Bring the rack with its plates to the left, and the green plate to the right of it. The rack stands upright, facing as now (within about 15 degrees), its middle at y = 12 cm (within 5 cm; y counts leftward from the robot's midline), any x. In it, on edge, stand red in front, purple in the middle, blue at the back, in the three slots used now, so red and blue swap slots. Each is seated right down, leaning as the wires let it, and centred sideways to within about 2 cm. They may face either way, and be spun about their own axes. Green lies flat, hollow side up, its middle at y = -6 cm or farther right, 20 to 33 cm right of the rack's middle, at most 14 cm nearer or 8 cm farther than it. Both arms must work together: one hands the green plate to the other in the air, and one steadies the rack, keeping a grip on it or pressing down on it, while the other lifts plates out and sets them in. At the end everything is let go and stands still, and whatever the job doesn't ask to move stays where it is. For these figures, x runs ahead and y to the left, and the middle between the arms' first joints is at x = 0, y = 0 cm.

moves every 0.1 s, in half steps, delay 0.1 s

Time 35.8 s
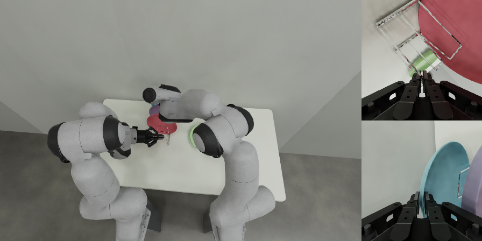C560 R466756444511579561486562422013e529656329 L463777382587545520514439578003e422643317

hold
hold
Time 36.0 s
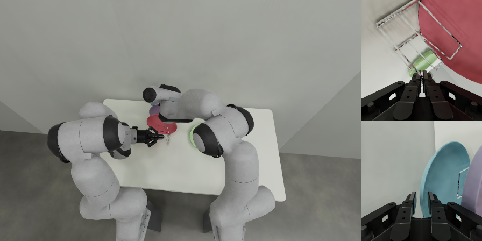C560 R466756444511579560486561422020e529656329 L463777382587545520514439578003e422643317

hold
hold
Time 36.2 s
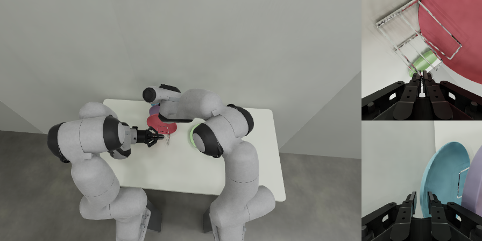C560 R466756444511579560486561422020e529656329 L463777382587545520514439578003e422643317

R497480484 L498500500500500500526
R494458466 L498500500500500500526
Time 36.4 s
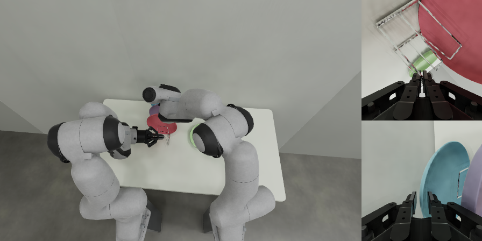C560 R465756444511579560486561422020e529656329 L463777382587545520514439578005e422643317

R511432459500500500507 L494496500500500500523
R531426462500500500507 L492488507502500498515
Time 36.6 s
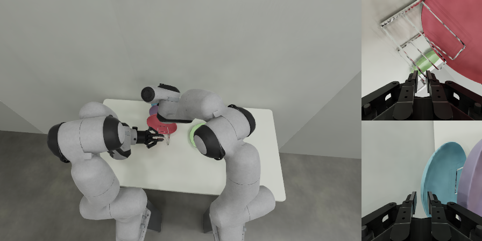C560 R465750440511579560486561422021e530653325 L463778381587546519515439578019e422643317

R552426476500500500516 L470472502502500498506
R557428480500500500512 L452458497
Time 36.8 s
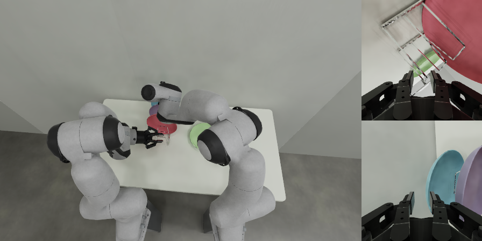C560 R469742437511579560486562422028e533648319 L462778381587546519516439578030e422642316

R541446485498500500513 L433448491
R525468486 L429446487
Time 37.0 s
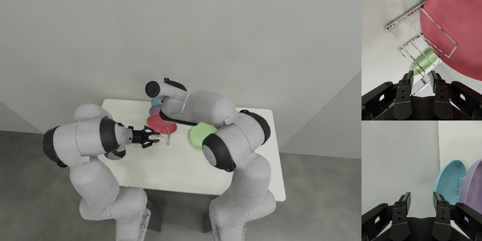C560 R474734436512579561486562423039e536644314 L456774380587546519516439578030e421641313

R508494493 L447460492
R504500498 L466468496
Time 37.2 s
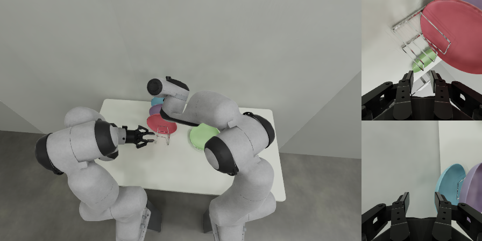C560 R476732435512579560486561422043e537643311 L448770378587546519515439578030e419639308

L490484501
L498488504
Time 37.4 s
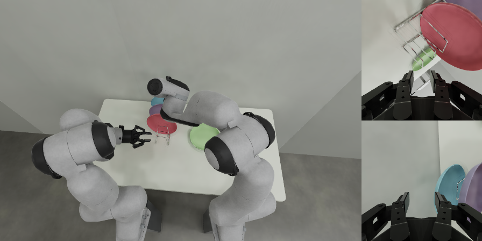C560 R476732435512579560486561422043e537643311 L446768377587546519516439578030e418639307

L500490506
L500490506
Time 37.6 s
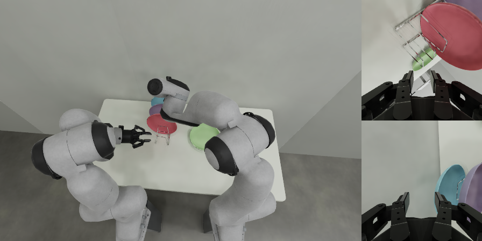C560 R476732435511579560486561422043e537643311 L446768377587546519516439578030e418639306

L498490506
L498490506
L500490506
L500490506
L498490506
L498490506
L500490506
L500490506
L498490506
L498490506
L500490506
L500490506
L498490506
L498490506
L498490506
L500490506
L500490506
L498492504
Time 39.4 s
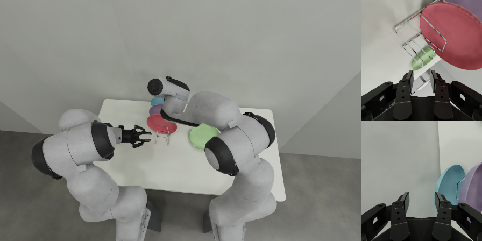C560 R476732435511579560486561422043e537642311 L446768378587546519515439578030e418639306

L498494504
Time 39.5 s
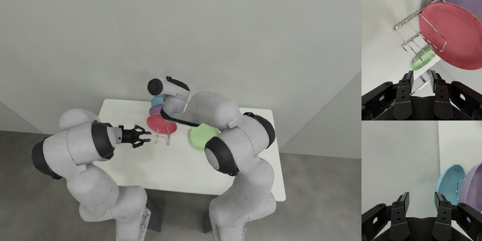C560 R476732435511579560486561422043e537642311 L446768378587546519515439578030e418639306

done
